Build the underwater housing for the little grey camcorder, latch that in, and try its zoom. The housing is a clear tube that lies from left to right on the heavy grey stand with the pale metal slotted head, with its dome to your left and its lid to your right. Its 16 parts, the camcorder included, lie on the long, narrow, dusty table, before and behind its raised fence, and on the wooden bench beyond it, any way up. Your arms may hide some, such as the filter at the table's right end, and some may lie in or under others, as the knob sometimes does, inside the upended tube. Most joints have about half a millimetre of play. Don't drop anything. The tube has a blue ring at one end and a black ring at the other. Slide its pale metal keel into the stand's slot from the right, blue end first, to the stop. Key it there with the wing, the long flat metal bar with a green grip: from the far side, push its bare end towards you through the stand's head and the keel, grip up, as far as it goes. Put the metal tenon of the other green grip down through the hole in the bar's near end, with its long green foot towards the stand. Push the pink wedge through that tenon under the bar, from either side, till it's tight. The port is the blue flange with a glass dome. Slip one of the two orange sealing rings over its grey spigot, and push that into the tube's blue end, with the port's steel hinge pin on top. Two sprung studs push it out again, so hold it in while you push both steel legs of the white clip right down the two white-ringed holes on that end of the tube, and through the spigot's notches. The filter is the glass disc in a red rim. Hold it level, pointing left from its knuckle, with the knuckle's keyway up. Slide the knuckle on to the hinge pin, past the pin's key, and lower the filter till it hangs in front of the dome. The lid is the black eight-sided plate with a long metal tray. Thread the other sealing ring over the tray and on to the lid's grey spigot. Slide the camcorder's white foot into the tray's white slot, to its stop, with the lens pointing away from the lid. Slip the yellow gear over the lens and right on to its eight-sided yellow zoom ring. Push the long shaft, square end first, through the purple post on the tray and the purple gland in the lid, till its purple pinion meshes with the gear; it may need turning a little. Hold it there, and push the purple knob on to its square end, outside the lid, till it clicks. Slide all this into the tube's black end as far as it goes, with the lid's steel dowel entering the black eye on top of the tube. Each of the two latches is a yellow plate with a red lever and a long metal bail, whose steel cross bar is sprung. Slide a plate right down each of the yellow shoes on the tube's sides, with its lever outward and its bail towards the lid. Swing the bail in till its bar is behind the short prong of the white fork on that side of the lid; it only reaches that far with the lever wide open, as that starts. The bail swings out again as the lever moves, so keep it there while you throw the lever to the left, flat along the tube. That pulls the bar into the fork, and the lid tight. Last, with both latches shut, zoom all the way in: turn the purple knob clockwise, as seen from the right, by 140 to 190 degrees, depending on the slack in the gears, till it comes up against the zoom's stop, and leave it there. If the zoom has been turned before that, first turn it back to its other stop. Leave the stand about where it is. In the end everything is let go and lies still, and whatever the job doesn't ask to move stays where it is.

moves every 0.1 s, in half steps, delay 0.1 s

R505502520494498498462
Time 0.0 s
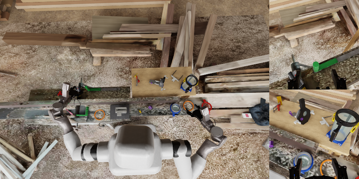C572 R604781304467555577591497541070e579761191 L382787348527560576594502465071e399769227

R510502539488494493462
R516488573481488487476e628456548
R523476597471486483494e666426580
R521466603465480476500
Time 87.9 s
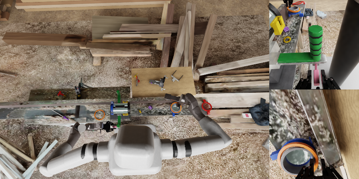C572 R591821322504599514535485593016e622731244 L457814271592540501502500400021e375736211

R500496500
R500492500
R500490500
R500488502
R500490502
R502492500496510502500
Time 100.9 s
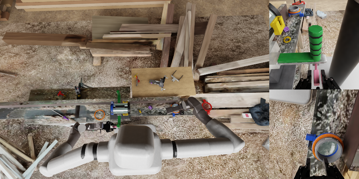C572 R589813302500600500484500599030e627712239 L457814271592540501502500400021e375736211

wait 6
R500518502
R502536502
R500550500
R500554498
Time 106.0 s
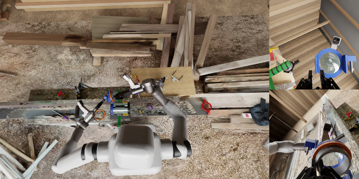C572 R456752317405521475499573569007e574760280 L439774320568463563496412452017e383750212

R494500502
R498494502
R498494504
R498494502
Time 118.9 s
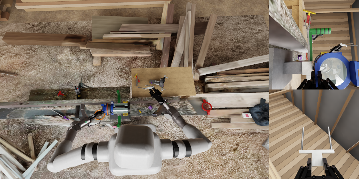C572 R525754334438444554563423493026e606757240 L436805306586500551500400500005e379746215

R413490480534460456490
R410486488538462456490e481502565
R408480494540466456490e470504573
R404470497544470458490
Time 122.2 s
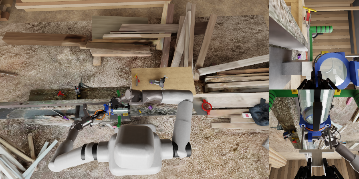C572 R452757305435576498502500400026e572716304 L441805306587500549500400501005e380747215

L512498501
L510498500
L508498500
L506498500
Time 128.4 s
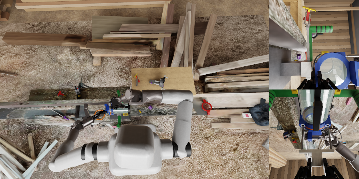C572 R452757305435576498502500400026e572716304 L442805306587500550500400501005e380748215

hold
L504498500
L508498500
L510498500
L508500500
L508498500
L508498498
L508498498
L508498498
L508498500
L508498500
L508498498
L508498498
L504498500
L500498500
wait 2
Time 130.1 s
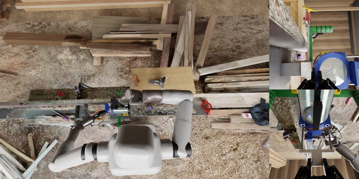C572 R452757305435576498502500400026e572716304 L442805306587500550500400501005e380748215

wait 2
L504498498
L510498498
L510498498
L512498499
L512498499
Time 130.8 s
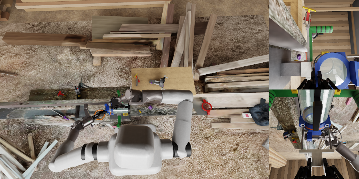C572 R452757305435576498502500400026e572716304 L442805306587500550500400501005e380747215

L510498498
L510498498
L510498498
L510498498
L510498498
L510498498
L510498498
L504498498
L500498500
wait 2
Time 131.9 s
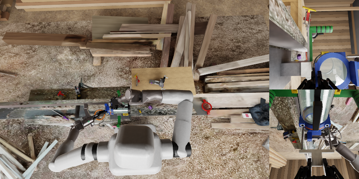C572 R452757305435576498502500400026e572716304 L442805306587500550500400501005e380748215

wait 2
L506498498
L512498499
L512498499
L512498499
L512498499
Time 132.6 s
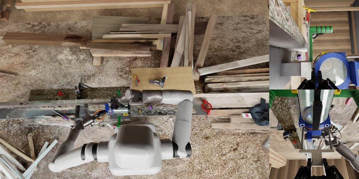C572 R452757305435576498502500400026e572716304 L442805307587500550500400501005e380748215

L512498499
L512498499
L512498499
L510498498
L510498498
L512498499
L512498499
L506498498
L500498500
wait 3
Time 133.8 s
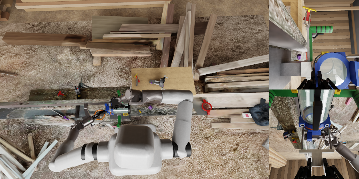C572 R452757305435576498502500400026e572716303 L442805307587500550500400501005e380748215

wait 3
L504498498
L504498498
L504498500
L506498500
L506498500
L506498500
L506498500
L506498500
L506498498
L506498498
L506498500
L506498500
L506498500
L506498500
R500502502500502502490 L506498500
R502504504502506502490 L506498500
R502506500 L506498500
R500502494e504482502 L506498500
R500500496e504478502 L506498500
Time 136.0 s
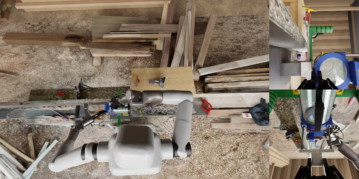C572 R452758306435576501500500400026e573717303 L442805307587500550500400501005e380748215

L504498500
L504498500
L504498500
L504498500
L504498500
L504498500
L504498500
L504498500
R500504500e504470502
R500508500e506462502
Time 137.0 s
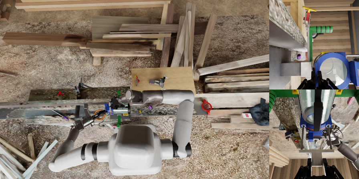C572 R452758306434575500500500400026e573714303 L442805307587500550500400501005e380748215

R504510504 L502498500
R504512502
R500508500 L504498500
R500510500e502476500 L504498500
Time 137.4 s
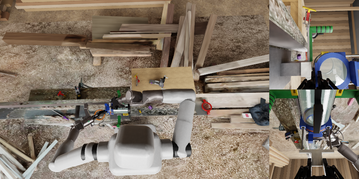C572 R452759306435576501500501400026e574710304 L442805307587500550500400501005e380748215

R500512500e502472500 L504498500
R502510502 L504498500
R502510500 L504498500
R502512500 L506498500
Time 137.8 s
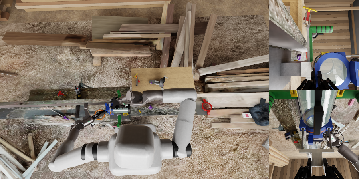C572 R452761306434575501500500400026e574707304 L442805307587500550500400501005e380748215

R502512500 L506498500
R500514500e498490500 L506498498
R500514500e498488500 L506498498
R502510500 L506498500
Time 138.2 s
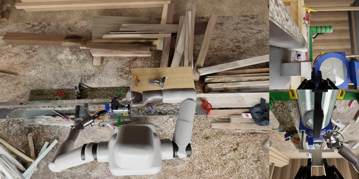C572 R452763306434575501500500400026e574707304 L442805307587500550500400501005e380748215

R502510500 L506498500
R500512500 L506498500
R500512500 L506498500
R500512500 L506498500
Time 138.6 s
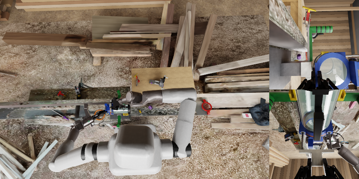C572 R452764306434575501500501400026e574706304 L442805307587500550500400501005e380748215

R500512500 L506498500
R500512502 L506498500
R500512502 L506498500
R500514500 L504498500
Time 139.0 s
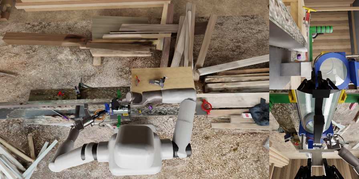C572 R452766306434575501500501400026e574707304 L442805307587500550500400501005e380748215

R502514500 L504498500
R502514500 L504498500
R502514500 L504498500
R500514500 L504498500
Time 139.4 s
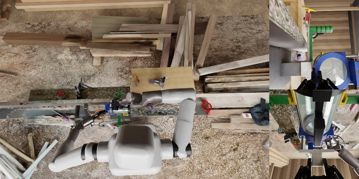C572 R452768306434575501500501400026e574708304 L442805307587500550500400501005e380748215

R500514500 L504498500
R502514500 L504498500
R502514500 L504498500
R500514500 L504498500
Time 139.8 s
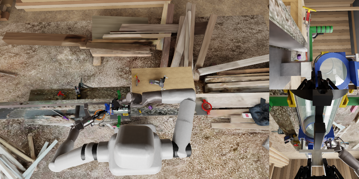C572 R452769306434575501500501400026e574709304 L442805307587500550500400501005e380748215

R500514500 L504498500
R500514500 L504498500
R500514500 L504498500
R502512500 L504498500
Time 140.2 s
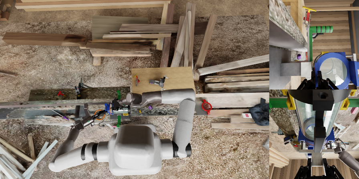C572 R452771306434575501500501400026e574709304 L442805307587500550500400501005e380748215

R502512500 L504498500
R500512500 L504498500
R500512500 L504498500
R500512500 L504498500
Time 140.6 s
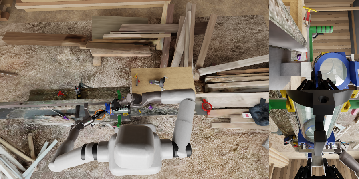C572 R452773306434575501500501400026e574710304 L442805307587500550500400501005e380748215

R500514500 L504498498
R500512500 L504498500
R500510500 L504498500
R500512500 L506498500
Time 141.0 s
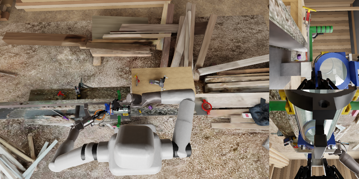C572 R452774306434575501500501400026e574711304 L442805307587500550500400501005e380748215

R500510500 L506498500
R502510500 L506498498
R500510500 L506498498
R500508500 L506498500
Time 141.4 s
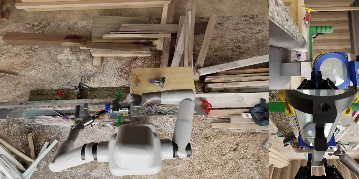C572 R452775306434575501500501400026e573711304 L442805307587500550500400501005e380748215

R502508500 L506498500
R502508500 L506498500
R502508500 L506498500
R502506500 L504498500
R502506500 L504498500
R500508500 L504498500
R500508500 L504498500
R500504500500500500514 L504498500500500500514
R500502500500500500512 L504498500500500500506
R500502500500500500509
hold
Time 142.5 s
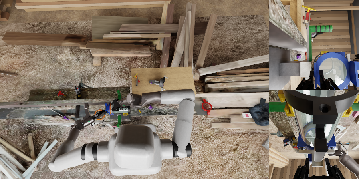C572 R452775306434575501500501400036e573711304 L443804306587500549499400501011e380748215

hold
hold
R516484501 L479502487
R532464500 L459502474500502500500
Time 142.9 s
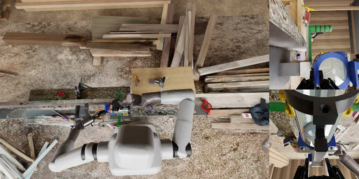C572 R452775306434575501500501400036e575711303 L443804306587499549499400501011e379747215

R562450499498506498500 L447488477511506515500
R584446500496512496500 L445472487521508527500
R608452501494518492493 L450454498532512542523
R622458502494524492493 L456452500537514554523
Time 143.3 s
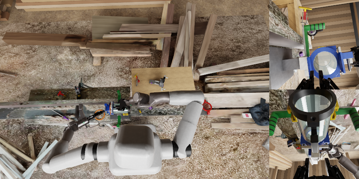C572 R467767305437577502494497400035e587707298 L433800303589505546511401489015e375737215

R628470500494526492500 L466450504539516558514
R630478498492524490500 L474458503537518558500e491432472
R632490498492524490500 L482462505537518556500e513484441
R632498500492526492500 L477456519542512552500
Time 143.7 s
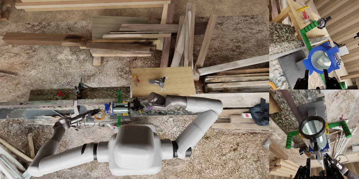C572 R493762305444582508476493403030e607704283 L427790304587530540546422458032e369719213

R632510498490526492500 L485456527544514552500
R632518498492526490500 L490458532546514550500
R630526496492526490500 L496460536548514548500
R628532494490526492500 L500462536548514548500e515518475
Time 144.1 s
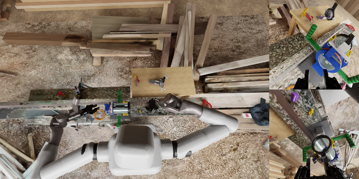C572 R521764304452587512458490410030e621705260 L424783309576548543563461433032e373720204

R628538494490528492500 L506462540550514546500e513520483
R626542494490528490500 L510458549552514543500
R623548492488526491500 L510460547552514543500
R622552494488526491500 L510460547554514543500
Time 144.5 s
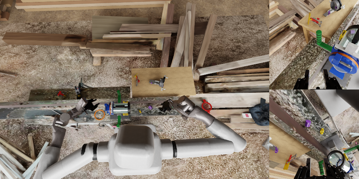C572 R547772304461591515442489419030e627709238 L425776317563555555560511421032e374722201

R624556494490526492500 L510460545554514541500
R623558492490524492500 L508462542554514539500
R621562490488526491500e496474458 L506464538552516539500
R621564492488526491500e497468474 L504466536552516539500
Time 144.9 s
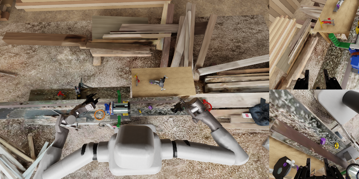C572 R572783303470594516429489431030e626710224 L426767327553547570540559430032e374723201

R625568486486524489500 L504466532552514541500e500514506
R623566486488524491500 L503468528550514540500e502516506
R621564490490524492500 L503466526550514540500
R623564490488524491500e503482518 L499474524550514542500
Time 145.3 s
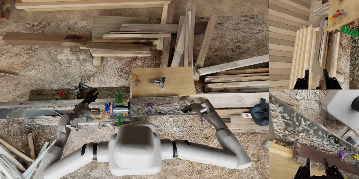C572 R597796302478597514417490445030e626705221 L427760334549533581509590457032e374725202

R623562490488524489500e505484528 L501480518546514544500
R623564486488524489500 L501486516544512544500
R621562488488524491500 L501490514534510536500
R625560492488524489500 L500498510523506525500
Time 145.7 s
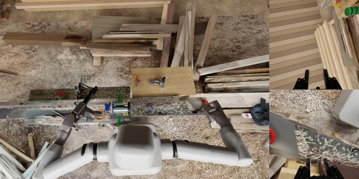C572 R622808301487599511409492460030e626704226 L428755337549520585476597491032e373725205

R622556494490524490500 L498500506511502513500
R623552492490524492500 L498504502
R611544491490522492500
R600538493492520492500
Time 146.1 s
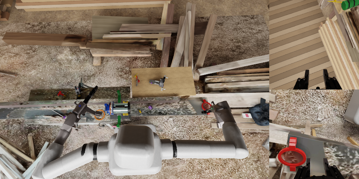C572 R648819300495600506403497477030e627709235 L428754338549517586468595499032e372724206

R570526497494514496500
R550518496494510496500
R522510499498504498500
R506504498
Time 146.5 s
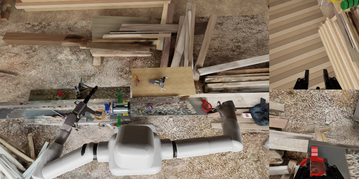C572 R661823299499600503401500486030e626713243 L428755338549518586468595499032e372724206

hold
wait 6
R500518502498502500500
R502536502496504500500
R502548502
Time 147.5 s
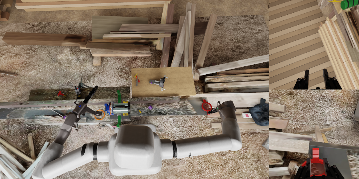C572 R662826300499600502401499487030e626715245 L428755338549518586468595499032e372724206

R502552500
R502540496
R502528496
R502512498500502500471
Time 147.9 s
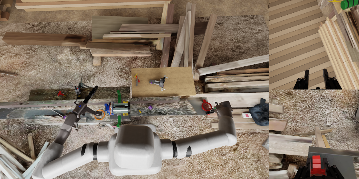C572 R662835300499600501401499488030e624719250 L428755338549518586468595499032e372724206

R500504498500500500471
R502500500500500498484
R502500500500500498484
R502500500500500500484
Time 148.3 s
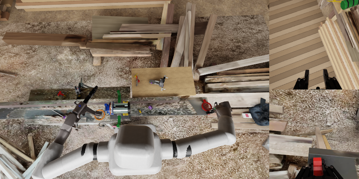C572 R662836300499600501401500488018e624720251 L428755338549518586468595499032e372724206

hold
hold
hold
hold
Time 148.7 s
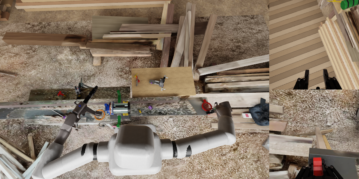C572 R662836300499600501401500488018e624720250 L428755338549518586468595499032e372723208

R500476500 L513504523
R500452500 L526508545
R490434506502500502490 L534510548
R475430511504498506490 L530512543
R441434517507490512490 L517508523
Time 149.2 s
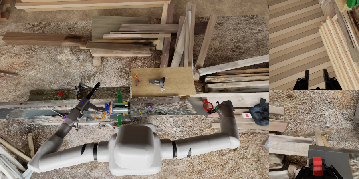C572 R661827299499600500401498487018e626715245 L432756347548517586468595499032e368719219

R417438520509486516490 L508506504
R393438523509482518490
R383436526509480516490
R374444532509480516490
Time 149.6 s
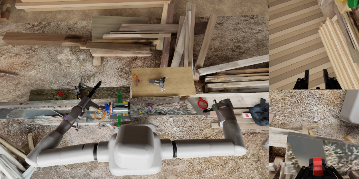C572 R642815302487599503404488477018e627710237 L434757348549518586468595499032e366715225

R372450534509478514490
R370458536509478512490
R370464538509478512490
R370468536507478512490
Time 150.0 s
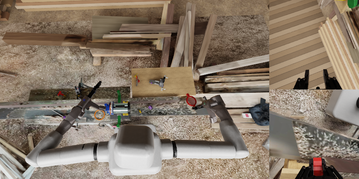C572 R616806308476597506410480462018e627708234 L434757348549518586468595499032e366715225

R366470538507478512490
R366472540505478512490
R366472538505478512490
R366470538506476510490
